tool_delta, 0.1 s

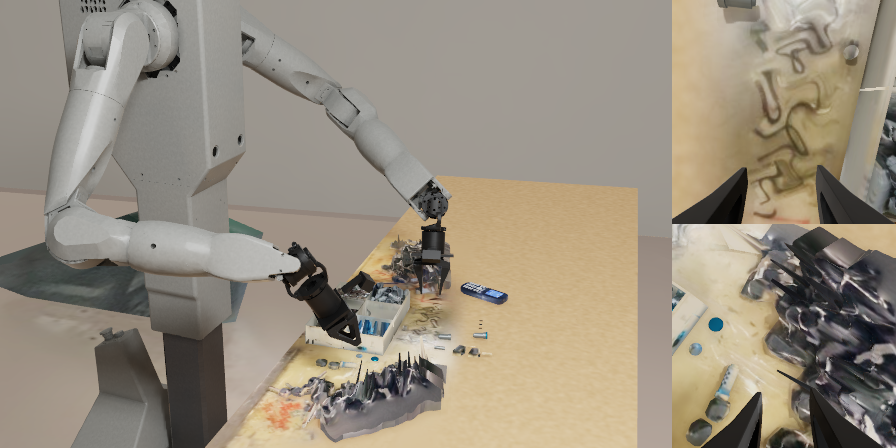R 35 765 1419, 55 82 15, 26 0 -96, 29. L 233 808 1743, -5 95 -32, -99 0 15, 42. Base. Camera 874, 0 34 94, 100 0 0

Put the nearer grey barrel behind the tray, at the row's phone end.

R500500500500500500500 L474505490501500499501 B500500500
